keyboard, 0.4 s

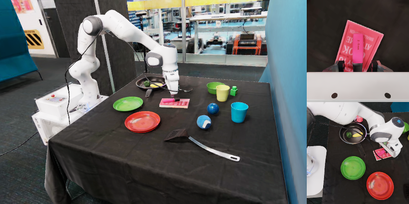R 63 486 1010, 0 100 0, -12 0 99, 50. Camera 558, -4 47 88, 100 9 0

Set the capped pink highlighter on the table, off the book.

> f31
